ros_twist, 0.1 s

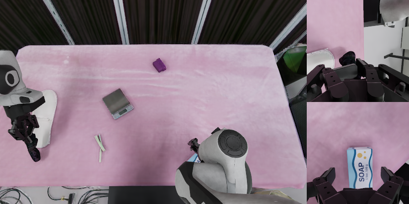R 315 -197 72, 0 0 -100, -72 -69 0, 85. L 335 470 123, -71 -10 -70, -70 -4 72, 1. Camera 220 -14 861, 38 2 -93, 7 -100 0

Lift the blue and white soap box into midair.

right_twist: {linear: {x: -0.006, y: 0.001, z: -0.001}, angular: {x: 0.00, y: 0.00, z: 0.00}}
right_gripper: {position: 0.085}
left_twist: {linear: {x: 0.002, y: -0.007, z: -0.001}, angular: {x: -0.03, y: -0.01, z: 0.02}}
left_gripper: {position: 0.000}
